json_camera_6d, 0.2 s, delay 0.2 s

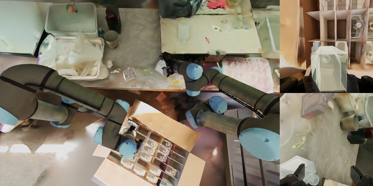R 152 -218 940, -43 -37 82, -31 -79 -52, 88. L -78 265 888, -8 8 99, -48 87 -10, 50. Camera 1063, 0 -30 -96
{"right": {"position": [0.152, -0.218, 0.940], "rotation": [-0.846, 0.482, -0.229, -0.311, -0.794, -0.522], "gripper": 0.088}, "left": {"position": [-0.078, 0.265, 0.888], "rotation": [0.875, 0.484, 0.034, -0.478, 0.872, -0.105], "gripper": 0.050}}

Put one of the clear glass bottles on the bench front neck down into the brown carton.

{"right": {"position": [0.156, -0.228, 0.952], "rotation": [-0.810, 0.578, -0.101, -0.527, -0.792, -0.308], "gripper": 0.087}, "left": {"position": [-0.079, 0.269, 0.906], "rotation": [0.875, 0.484, 0.033, -0.478, 0.872, -0.104], "gripper": 0.009}}
